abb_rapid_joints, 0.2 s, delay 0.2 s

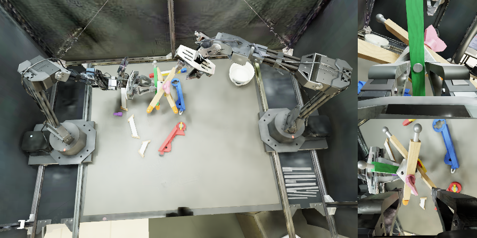R joints -26 2 0 9 61 79, 175 -27 260, 6 49 -87, -27 -83 -48, 41. L joints 52 16 49 62 -80 -44, 186 86 160, -13 -99 5, -91 14 40, 20. Camera -283 1 1022, 34 -1 -94, -5 -100 -1
T_ROB_R: MoveAbsJ [-25.8,1.8,0.0,8.6,60.5,79.5], vmax, fine, tool0;
T_ROB_R: g_MoveTo 40.9;
T_ROB_L: MoveAbsJ [52.2,16.4,48.8,61.8,-79.9,-43.8], vmax, fine, tool0;
T_ROB_L: g_MoveTo 19.7;

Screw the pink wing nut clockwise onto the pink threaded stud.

T_ROB_R: MoveAbsJ [-29.5,1.0,3.8,7.1,65.6,70.4], vmax, fine, tool0;
T_ROB_R: g_MoveTo 42.4;
T_ROB_L: MoveAbsJ [54.3,13.3,53.3,60.2,-79.9,-29.8], vmax, fine, tool0;
T_ROB_L: g_MoveTo 0.0;
